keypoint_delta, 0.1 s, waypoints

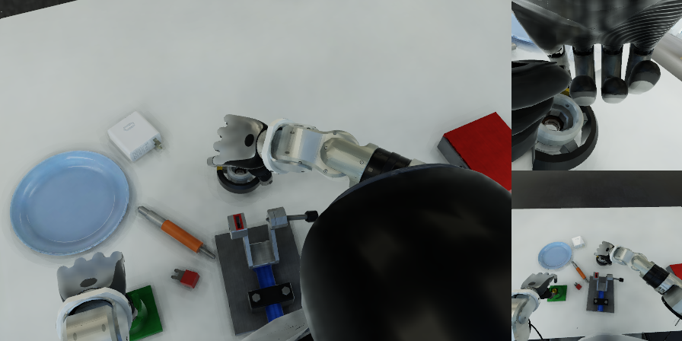R -17 675 399, 8 99 15, 91 -1 -40, 68, tips -13 -51 139, -15 -135 134, 5 -76 88, 19 -80 85, 30 -85 75. L -163 633 190, 12 99 -4, -37 8 93, 38, tips -4 71 136, -5 123 135, 7 79 84, 22 81 85, 36 82 77. Camera 714, 0 86 50, 100 0 0

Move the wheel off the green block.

R500516506522498499486498511t500500500l500500500 L509503492471497501466505508r500500500
